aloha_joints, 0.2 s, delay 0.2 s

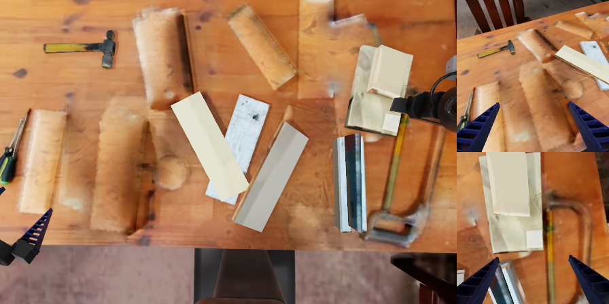R joints -91 -84 95 -87 -99 60 -52, 441 -402 138, 24 -5 -97, -25 -97 -1, 102. L joints 66 49 70 -130 126 53 137, 237 418 280, 75 -30 -59, -37 -93 0, 103. Camera 291 5 833, 8 4 -100, 1 -100 -4
[1.160, 0.856, 1.214, -2.269, 2.200, 0.920, 2.398, 1.00, -1.588, -1.474, 1.653, -1.515, -1.728, 1.051, -0.909, 0.99]

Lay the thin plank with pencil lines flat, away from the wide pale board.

[1.059, 0.851, 1.112, -2.240, 2.170, 0.939, 2.291, 1.00, -1.589, -1.474, 1.655, -1.516, -1.728, 1.051, -0.908, 1.00]
